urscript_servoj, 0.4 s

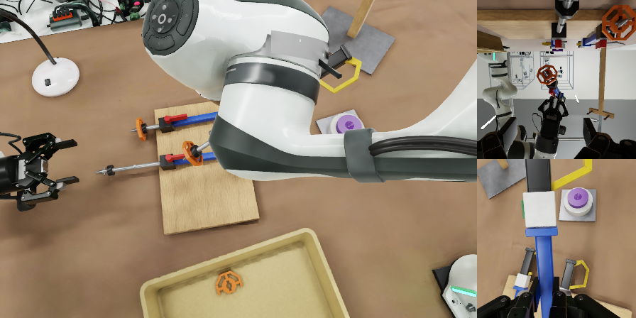R joints 52 20 -1 -97 -24 105 140, 452 -120 248, 20 -39 -90, -97 -20 -13, 18. L joints 28 31 -25 -132 -78 100 -21, 459 283 176, -1 -100 -1, 100 -1 0, 80. Camera 156 3 778, 35 -8 -93, -24 -97 0
servoj([0.9137, 0.3521, -0.0185, -1.6951, -0.4119, 1.8358, 2.4478]) # right
rq_move(202) # right
servoj([0.4871, 0.5452, -0.4449, -2.3054, -1.3669, 1.7380, -0.3681]) # left
rq_move(23) # left

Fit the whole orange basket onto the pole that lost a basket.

servoj([0.8183, 0.4651, 0.0475, -1.6307, -0.0999, 2.0999, 2.4415]) # right
rq_move(254) # right
servoj([0.4874, 0.5501, -0.4435, -2.2998, -1.3572, 1.7323, -0.3666]) # left
rq_move(24) # left
